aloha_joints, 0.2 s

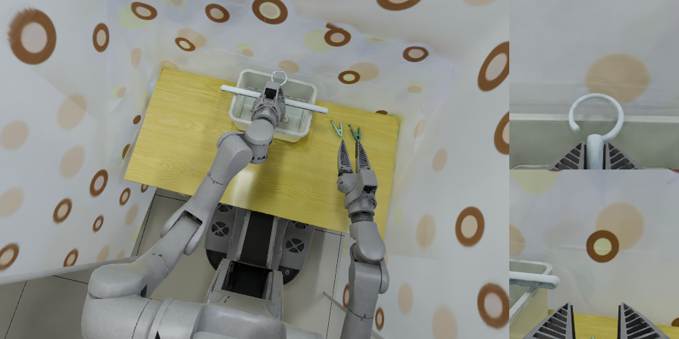R joints -118 -10 9 -144 12 -38 8, 519 -226 217, 94 16 -31, 17 -99 0, 39. L joints 68 -1 21 -107 -38 64 48, 678 42 180, 81 -3 -59, -3 -100 1, 14. Camera 177 7 1087, 22 5 -97, 21 -98 0
[1.178, -0.025, 0.374, -1.876, -0.664, 1.113, 0.834, 0.12, -2.065, -0.178, 0.152, -2.514, 0.204, -0.665, 0.134, 0.32]

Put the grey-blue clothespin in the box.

[1.191, -0.045, 0.368, -1.875, -0.614, 1.114, 0.802, 0.00, -2.065, -0.178, 0.152, -2.514, 0.204, -0.665, 0.134, 0.33]
